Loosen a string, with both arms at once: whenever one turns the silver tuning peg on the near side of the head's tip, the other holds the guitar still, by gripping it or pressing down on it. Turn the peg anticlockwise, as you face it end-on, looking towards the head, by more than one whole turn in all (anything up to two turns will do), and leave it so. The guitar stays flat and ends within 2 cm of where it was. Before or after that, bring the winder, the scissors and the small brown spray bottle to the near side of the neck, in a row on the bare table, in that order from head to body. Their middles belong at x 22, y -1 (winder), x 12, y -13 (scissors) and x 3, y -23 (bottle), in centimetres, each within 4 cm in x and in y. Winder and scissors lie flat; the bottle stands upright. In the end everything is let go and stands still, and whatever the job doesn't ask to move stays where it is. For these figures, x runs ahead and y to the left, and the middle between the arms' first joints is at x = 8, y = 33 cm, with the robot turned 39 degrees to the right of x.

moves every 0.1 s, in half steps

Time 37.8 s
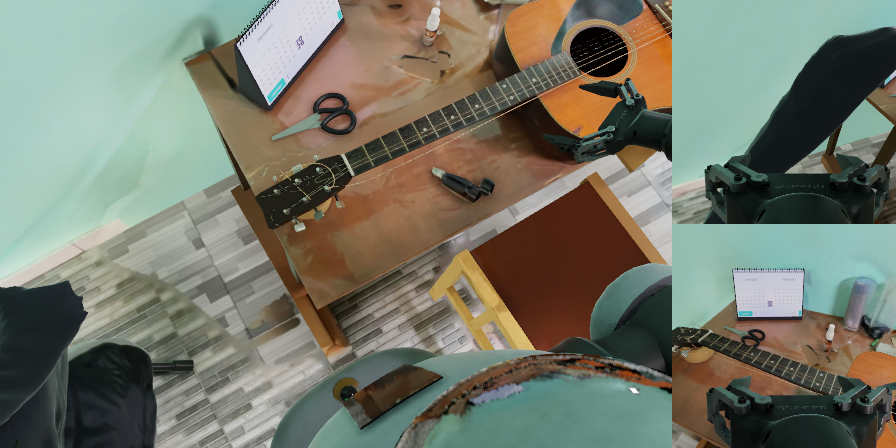C573 R582713360438559551562497579102e625682233 L380713240489557581599497516102e470683141

R490506500500494498474 L527502496495498493460
R478510499499490496474 L555506493491498486460
R471512500499488496480 L573506495489500485460e526458465
R469512500499486496494 L574508497488500487460e525452460
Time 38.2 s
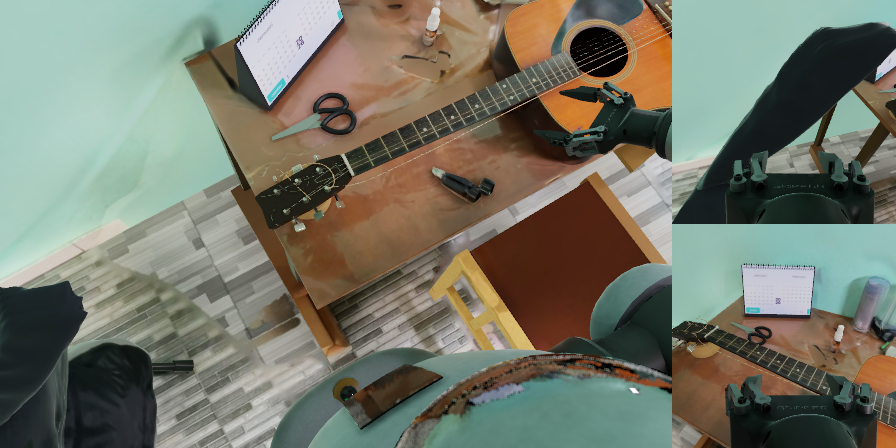C573 R577714360436561546556496583077e627681236 L390714239493563577598489518056e473679137

R469514500499486494500 L578512498486500487469
R482508500499492496500 L549504502492502490481
R480508500498490498500 L548506506493504494494e506470479
R471512500499486496500e521484525 L562512507491502492500e503436458
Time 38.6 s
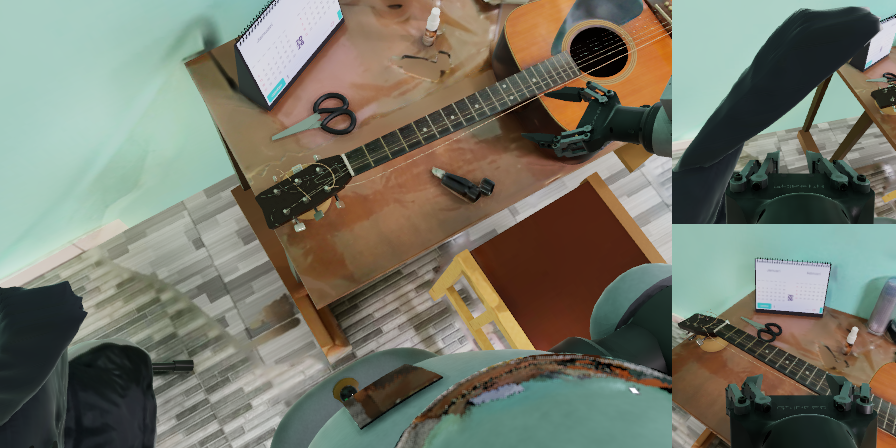C573 R573716360434563541549495587077e630680240 L401716239497568573597484519032e476672132

R465516499499484494500e524482530 L580516508488504489500
R476512497499490496500 L554512505491504494500
R478514499499490496500 L553514511492506498500
R471516500499486494500 L560518517492506498500e481442476
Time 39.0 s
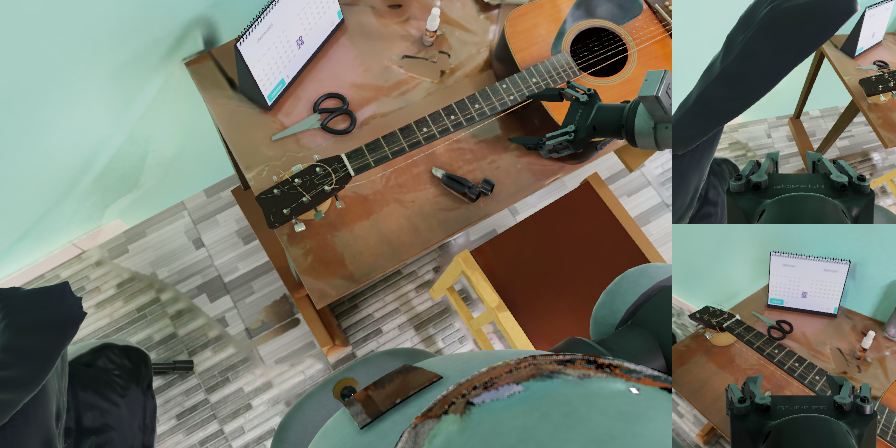C573 R567719360434566535542494591077e633678245 L412720241501573568597482519032e475659125

R465516499499484494500 L577520522491510496500e467432473
R478510499501490496500 L554514515492508498500
R478510499501488496500 L551516521496510501500
R471514500499486494500 L554524527495512505500e461472492
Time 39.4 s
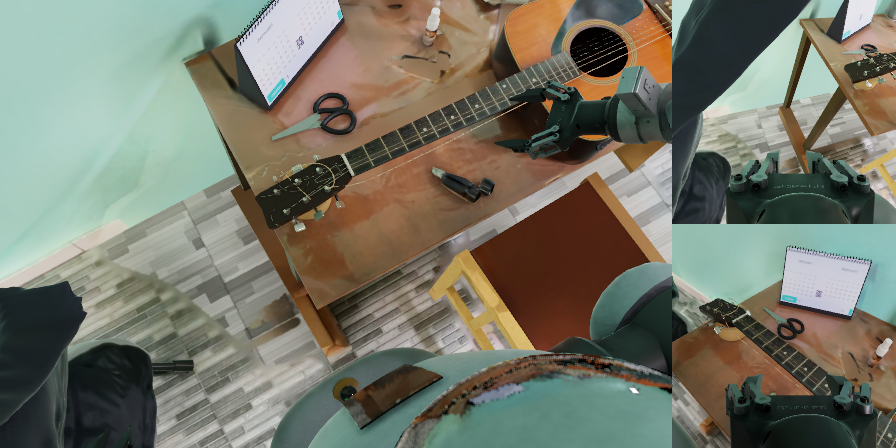C573 R562722360433569529533493594077e635677251 L423724244504577564598483514032e470651122

R465516501499484494500 L566524536493514505500e444468493
R476510499499490496500 L550516523496510501500
R478510499499490496500e512486533 L545516528497510504500
R471514500499486496500e514484542 L544526536496514511500e431494508
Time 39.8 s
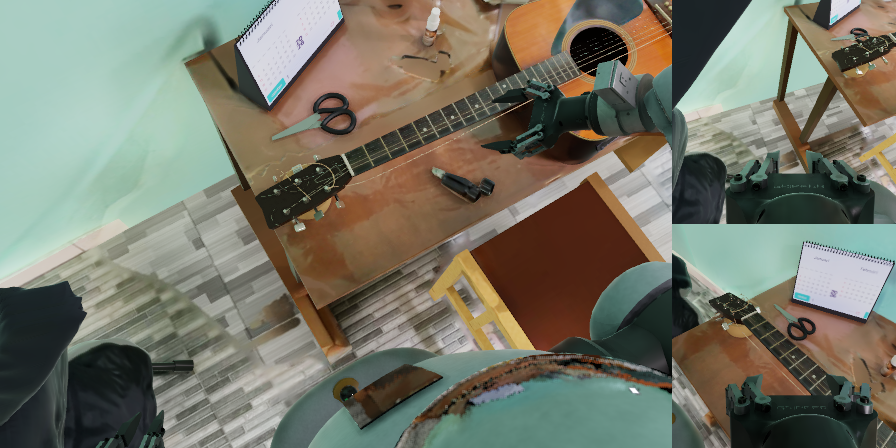C573 R556724359433571522524493597077e637675258 L432729250505579561599488507032e460649122

R467516499499484494500 L558526547498518512500e409496516
R477512501499490496500 L545518530499514506500
R477512501499488496500 L540520535498514508500
R471516500499486494500 L538528545499516514500e409518536
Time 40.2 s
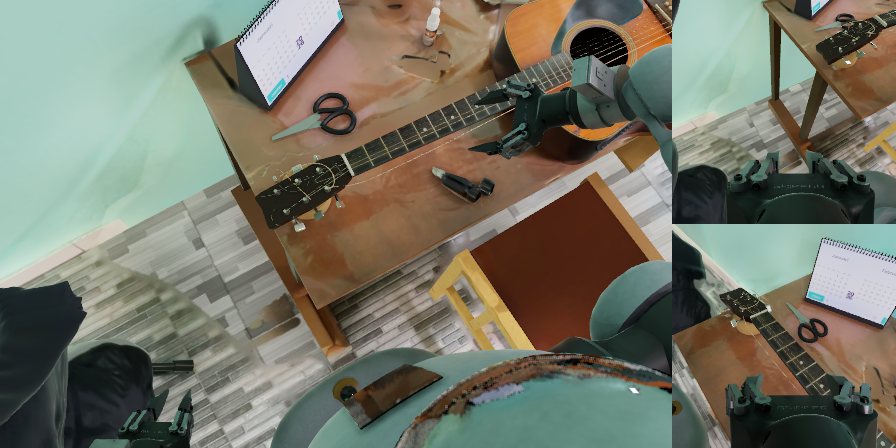C573 R550727359434574516515493599077e638673266 L440734258505581559600496497032e445650126

R465516501499484494500 L551528551499520514500e383514553
R478510499499490496500 L535518530498514508500
R479510502499490496500 L532520531500514508500
R471514500499486494500 L536528544501518513500e403520572
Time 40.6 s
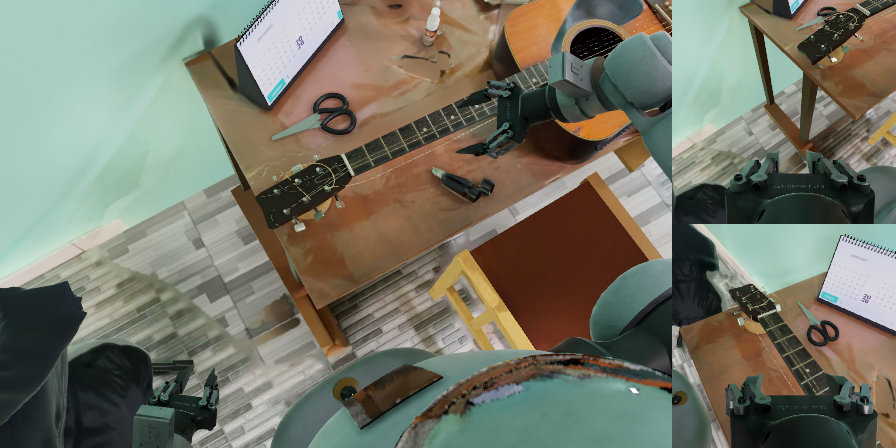C573 R545729359436576509506493600077e638672274 L447738266505581559599504486032e428653136

R465516501499484494500 L542530552501522515500e381520600
R480510500499490496500 L526520530498514508500
R480510500499490496500 L526520532500514508500
R471514500499486494500 L533524546504518511500e434524590
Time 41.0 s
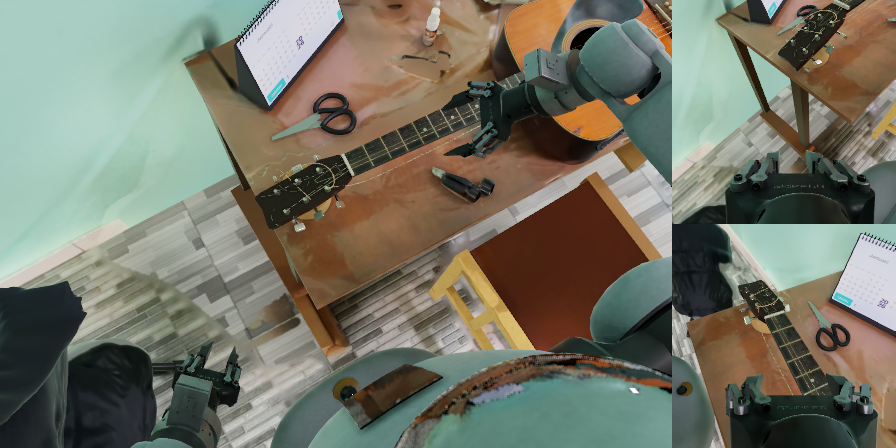C573 R539732359438578503497494600077e637671282 L454742275505581559596512475032e412657151

R465516501499482494500 L538528553503522513500e425522615
R479510502501490496500 L521518529500514508500
R479510502499490496500 L520516533502514509500
R471514500499486494500 L529522547503518513500
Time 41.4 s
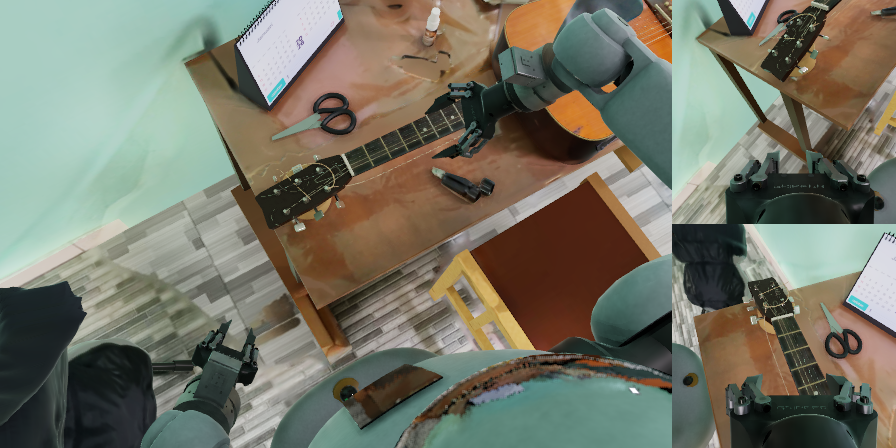C573 R534735359441581497488495599077e634671290 L460746284507580560591520464032e402661168

R465516503499484494500 L537522559505520513500e460520614
R463516501499484494500e475500552 L533522558505522513500
R461518500499482494500e471500551 L535522558506524511500
R465516501499482494500 L529522557506522511500
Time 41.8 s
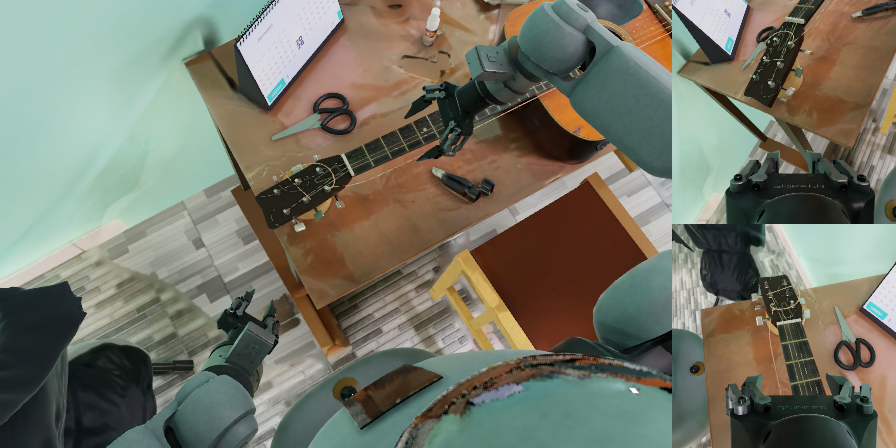C573 R527738359446583490475496597077e628672299 L467749296510577563582529451032e397665189

R463516502499484494500 L529520557508522512500
R461518500499484496500 L529518559508522512500
R464516499499486496500e469500543 L526516552506520509500
R477510501499492496500e485486534 L512510533505512505500
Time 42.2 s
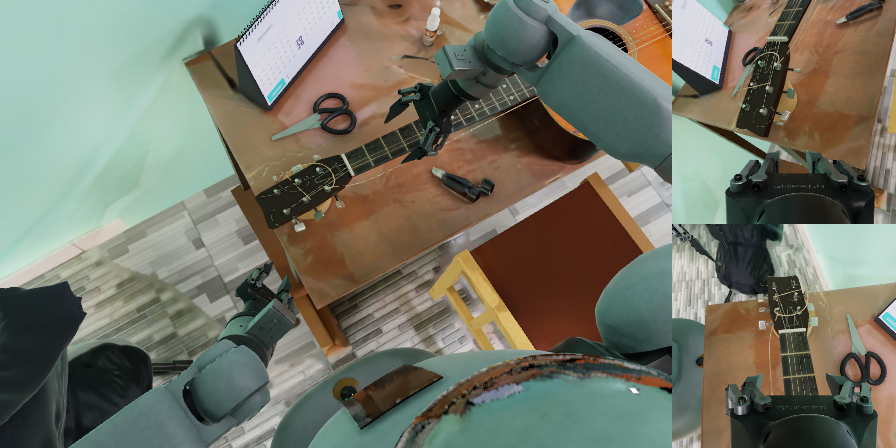C573 R520741358450585484465498594077e621674307 L473752307514575565572538442032e396668202

R485508501499492496500 L509510524503510505500
R485508503499492496500 L513510525503512505500e495490546
R482510500500492498500 L514506530503510505500e494488550
R484506499500494500500e491488523 L505506524503508505500
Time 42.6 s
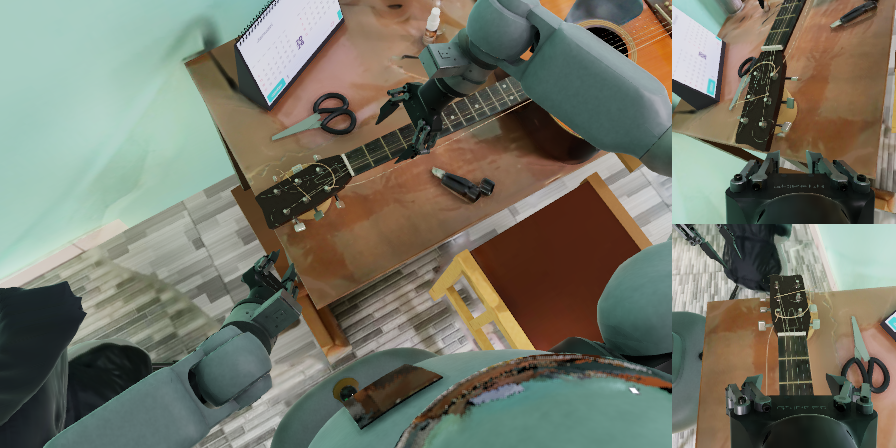C573 R517743358453586481461499592077e618673311 L476753313516573566567541438032e396667210

R488506498498496498500e495480523 L507506516504506503500
R495506503501496496500 L505506513502506502500
R495504503 L508504510e496486530
R494504501500496500500 L503500513502504500500e493482531
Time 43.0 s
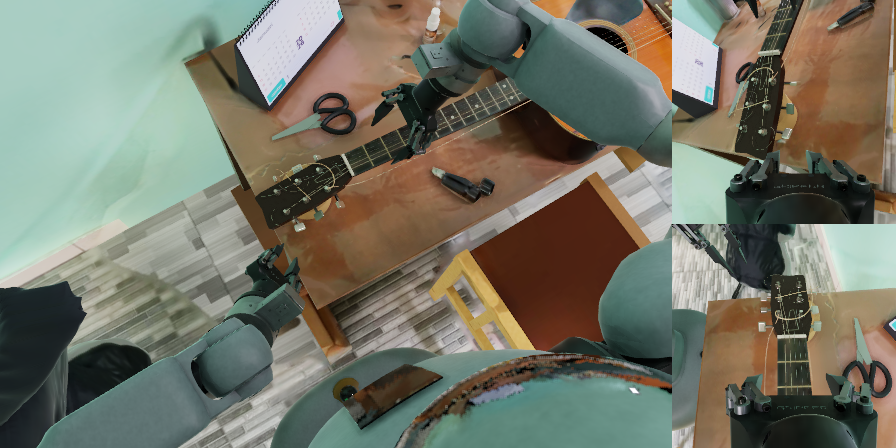C573 R516744358455587480458500591077e617671314 L477754315518573566564543436032e396666214

R492504498 L504502509502504502500
R492504498498498500500e496484518 L504504509502504502500
R494504499498498498500e498478520 L506502509
R501502504 L501502504e496488518
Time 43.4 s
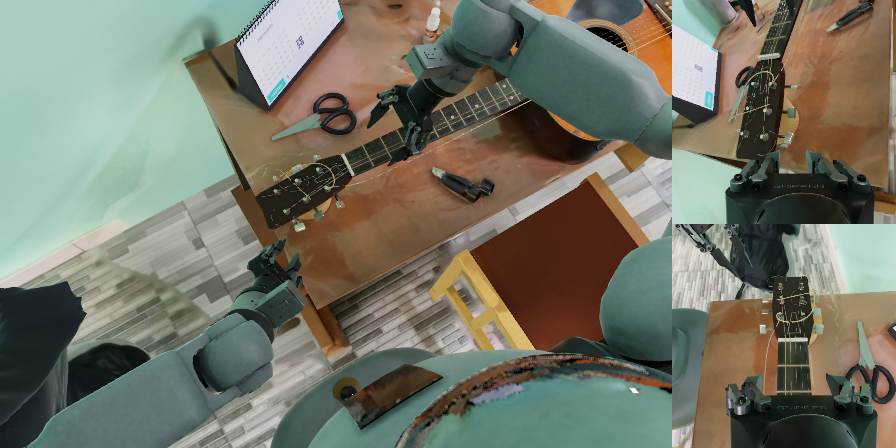C573 R514744358456587478457500590077e616669316 L478754317518572567562544435032e395665217

Le497488516
hold
hold
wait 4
R496510497 L501506504507504506500
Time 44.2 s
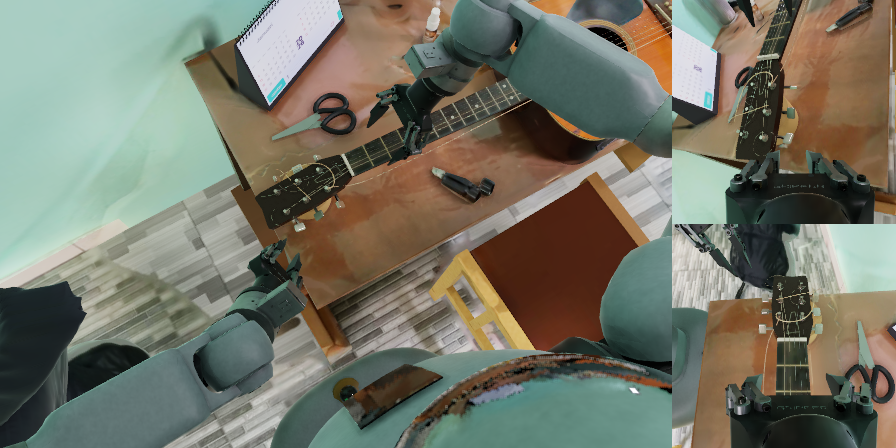C573 R514745358456587478457500590077e616669317 L478754317518572567561545435032e395664219

R491520494 L501510506514506511500
R486530489 L501518504521506515500
R482534486 L503522505525508517500
R482534488 L505528505525508519500e518524520
